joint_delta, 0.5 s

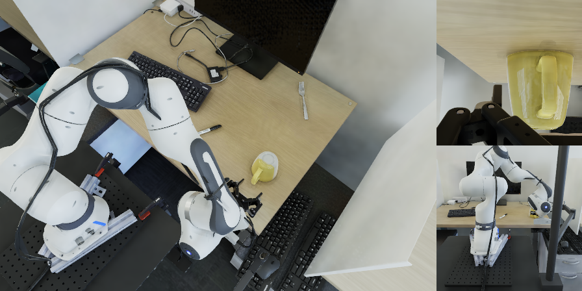R joints 7 57 -59 -137 138 90 -143, 437 -380 60, 89 -1 -45, 1 100 -1, 75. Camera 110 -492 1022, 35 29 -89, 63 -77 0

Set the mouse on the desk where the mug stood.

R678488353521272710727503
